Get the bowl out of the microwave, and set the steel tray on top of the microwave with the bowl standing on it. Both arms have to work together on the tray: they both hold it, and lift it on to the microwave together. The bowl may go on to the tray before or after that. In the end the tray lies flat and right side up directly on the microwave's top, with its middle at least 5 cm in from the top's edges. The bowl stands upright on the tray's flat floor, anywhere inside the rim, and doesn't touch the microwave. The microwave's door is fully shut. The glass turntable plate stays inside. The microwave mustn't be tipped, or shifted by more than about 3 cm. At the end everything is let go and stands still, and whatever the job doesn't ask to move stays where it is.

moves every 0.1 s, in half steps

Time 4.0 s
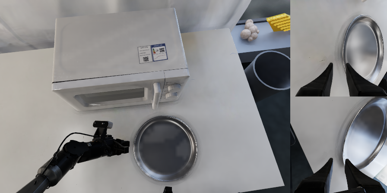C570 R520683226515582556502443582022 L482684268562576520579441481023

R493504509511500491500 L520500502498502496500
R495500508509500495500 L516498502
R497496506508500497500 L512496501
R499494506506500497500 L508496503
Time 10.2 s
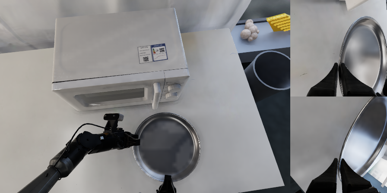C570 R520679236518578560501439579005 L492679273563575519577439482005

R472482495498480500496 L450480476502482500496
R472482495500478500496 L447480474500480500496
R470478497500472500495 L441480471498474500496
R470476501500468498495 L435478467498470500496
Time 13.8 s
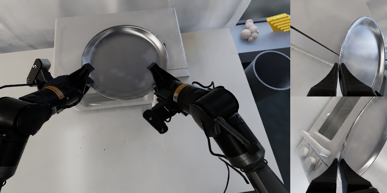C570 R508620302464577554442437551005 L462619305528573562565438544005

R496520558497496494495 L494526568
R498520550499496494496 L496526558
R499518544499496494495 L494526554
R499516530499496494495 L498522540
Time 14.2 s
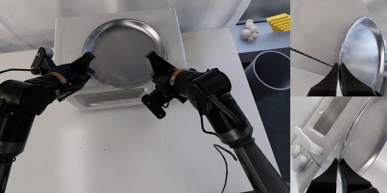C570 R507623311464577552441438552005 L461622314528574561565439545005

R500516522499498494495 L498522534
R500516520501498494495 L499522530
R500518518501498494495 L499522530
R500518518501498494495 L497524528
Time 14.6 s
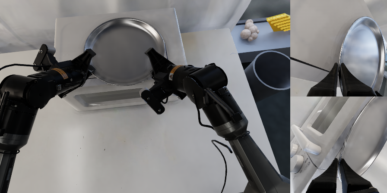C570 R507625314465578552441439553005 L461624317528575560565439546005

R500514516501496494495 L497520526
R501516512501496494495 L498520522
R501518510503496494495 L500522520
R501520508503496494495 L500526518
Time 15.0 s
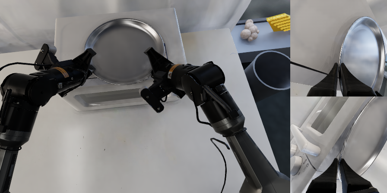C570 R507626315465578551441439553005 L460626318528575560564439546005

R503518508503498494495 L500524518
R501516506503498494495 L500520516
R502512504 L498516514
R502512502 L501516512
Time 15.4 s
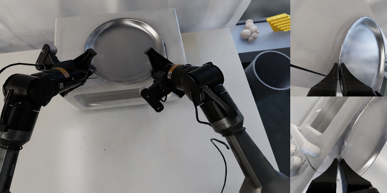C570 R507627316465578552441438552005 L460626319528575560564439546005

R502512502 L501516512
R502510502 L501514512
R502510500 L501512508
R500508498 L499510506
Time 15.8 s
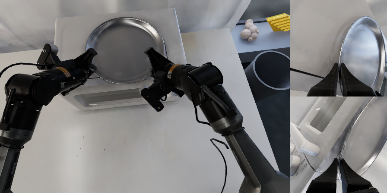C570 R507627317465577553441438552005 L461627320528574561565438545005

R500508496 L500510504
R501506494 L498508502
R499506494 L498506502
R499506494 L498506500
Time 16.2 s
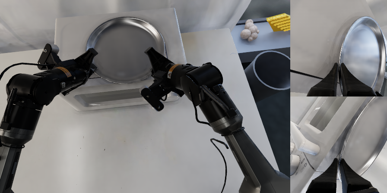C570 R507628317466577553440438551005 L461627320528574561565438545005

R499506494 L498506500
R498504496 L498504500
R498504496 L498504500
R496502496 L498504500
R496502496 L498504500
R498502496 L498504500
R498502498
R498502498
hold
R498502498498498500514 L498502500498498500514
R498502498498498500511 L498502500498498500512
R500498500498504504508 L498500500498498498509
R507494511497514512500 L502494496499496494500
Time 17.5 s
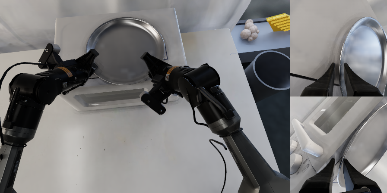C570 R506629315466579551432442545015 L460629321527575561567440544016

R507494511497516512500 L500494496499496494500
R505494511497514512500 L500496496499496494500
R505490507499512510500 L499492494499496494500
R506486503501508508500 L497488490
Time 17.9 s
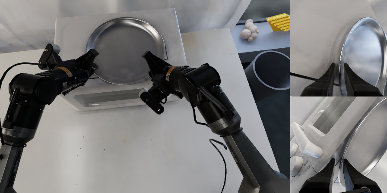C570 R506629315466579551437441550015 L460628321527575561566440545016

R513470493505504507500 L494472479502498496500
R520456486509502505500 L491458469504498496500
R532438483515506510500 L496440459510500501500
R540422482519510512500 L501430454514502504500
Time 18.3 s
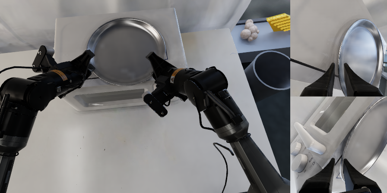C570 R509626312466578552439440551015 L460623316527573563565438544016

R557424490523518515500 L522440448515508512500
R571432498524524517500 L543452442516514520500
R584454501522530517500 L555474444511516523500
R592470502520532516500 L556486450509516523500
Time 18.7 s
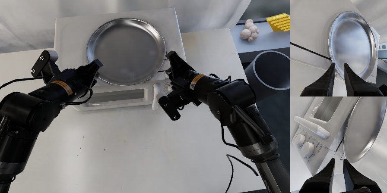C570 R520620310468572561450432553015 L466616308525571566574442534016

R584478503519528512500 L547494461508514521500
R585486499519528512500 L546498465506514519500
R585492495517528510500 L546500467506514519500
R585496491517528510500 L548500467506514519500
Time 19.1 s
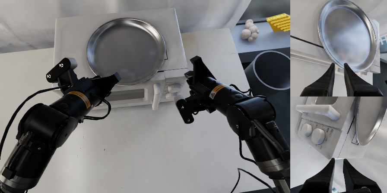C570 R532622309473568568460428557015 L474617303523572566582449527016

R583502491517528510500 L550502467508514521500
R581506491517528510500 L552506470508514521500
R579510493515528510500 L549508473508514521500
R577516494515528510500 L551514477508514521500
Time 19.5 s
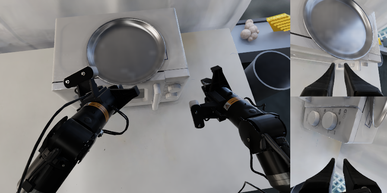C570 R546629306482566573474425561015 L484617297521571567590459516016

R577520498513528509500 L552522482508514521500
R572520502513528508500 L552526484506512521500
R574520504513528508500 L558532484507514525500
R576520506513528508500 L564536485509514527500
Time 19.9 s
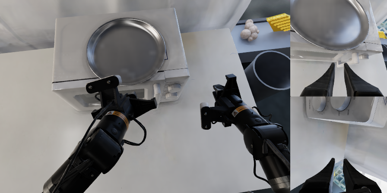C570 R558637305492565576487424564015 L493622294518571568595470507016

R557506508514520504500 L549526489508510521500
R549496508514516502500 L551530494509510523500
R542490507514514502500 L551532498511510523500
R534486506512512501500 L544522499510508519500
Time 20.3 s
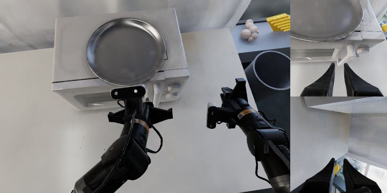C570 R566642305498564577495423564015 L501629293513571569599483499016

R521480506510506501500 L540524500510508517500
R511474507510502499500 L532520504510506515500
R507474507510500497500 L530518505510504515500
R505474507510500499500 L526518505509504513500
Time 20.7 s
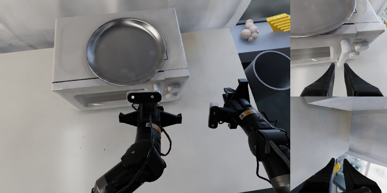C570 R567642305499564577495423564015 L507634293509569572600493495016

R505474507510502499500 L520508504507502509500
R505474509512502499500 L514506504506502505500
R503476506510502499500 L509504505504500504500
R501482506508500499500 L509506505
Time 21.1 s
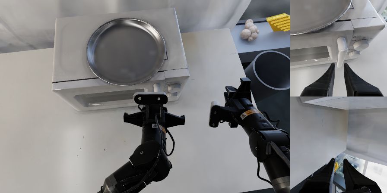C570 R568640306500561579496421561015 L508637293507569573600497494016

R500490502 L511508505504500504500
R500496502 L509508505
L509504505504500504500
L506498505
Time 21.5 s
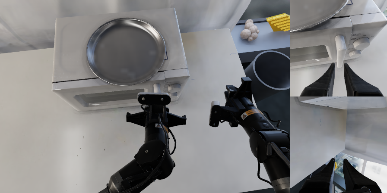C570 R568639306500560580496420560015 L510640294505568573600499494016

L506494503
L504492500
L502492500
L502492500
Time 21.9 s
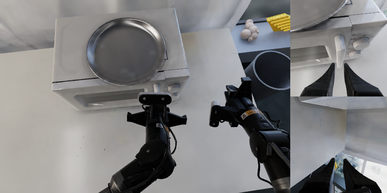C570 R568639306500560580496420560015 L510640294505568573600500494016

L502492500
L502492500
L502494500
hold
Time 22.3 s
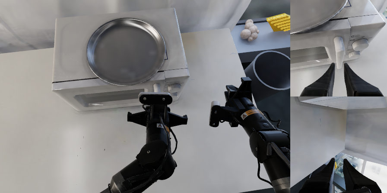C570 R568639306500560580496420560015 L510639294505568574600500494016

hold
hold
hold
L501510512500500500530
L501520524500500500530
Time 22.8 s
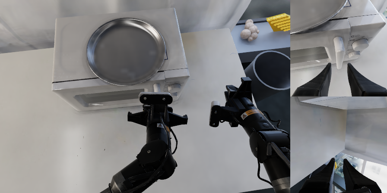C570 R568639306500560580496420560015 L510639295504568573600500494037

L502528536500500500517
L502528540
L500520536
L501514530
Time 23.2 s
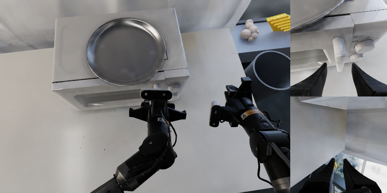C570 R568639306500560580496420560015 L510644299503568573600501495045

L503512527
L503510525
L502508520
L502506518
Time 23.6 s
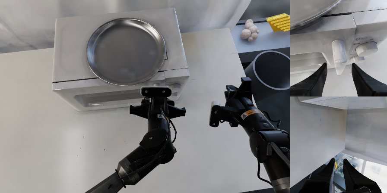C570 R568639306500560580496420560015 L511647302503568573600501495045

L502506520
L502508520
L502508518
L500504514
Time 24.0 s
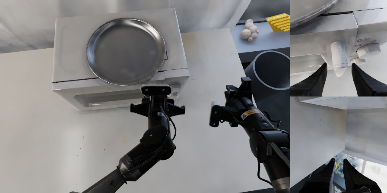C570 R568639306500560580496420560015 L511648304503568573600500495046

L501500510
L501496510
L501496508
L501496508
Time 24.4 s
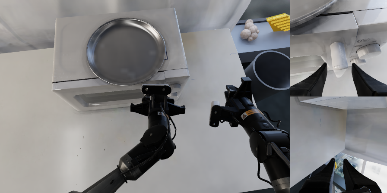C570 R568639306500560580496420560015 L511648304504568573600500495046

L499496508
L499498506
hold
hold
